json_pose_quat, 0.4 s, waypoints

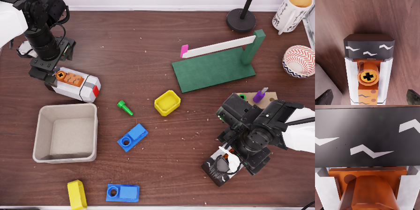R 178 -220 43, 1 0 -100, 78 63 0, 79. L 408 284 99, 1 0 -100, 95 -30 0, 93. Camera 3 0 723, 43 0 -90, 0 -100 0
{"right": {"position": [0.178, -0.220, 0.043], "rotation": [0.004, 0.430, 0.903, 0.000], "gripper": 0.079}, "left": {"position": [0.408, 0.284, 0.099], "rotation": [0.000, 0.807, 0.590, 0.004], "gripper": 0.093}}

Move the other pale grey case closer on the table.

{"right": {"position": [0.177, -0.220, 0.044], "rotation": [0.004, 0.427, 0.904, 0.001], "gripper": 0.033}, "left": {"position": [0.410, 0.284, 0.096], "rotation": [-0.004, 0.808, 0.590, 0.001], "gripper": 0.094}}
